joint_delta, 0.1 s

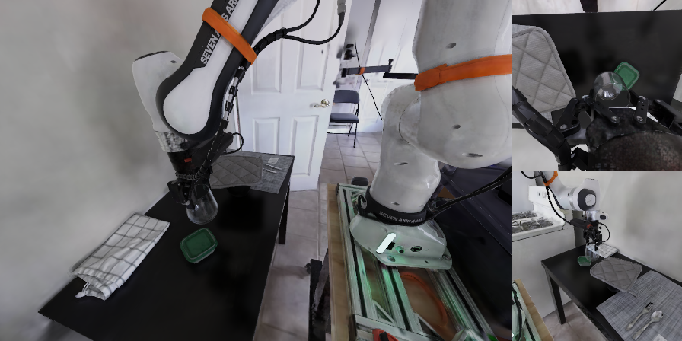R joints 8 8 3 -134 -3 140 14, 498 98 146, -3 -1 -100, 1 100 -1, 77. Camera 213 416 481, 28 -80 -54, -95 -30 -4

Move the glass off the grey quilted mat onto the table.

R507439508414508545510459
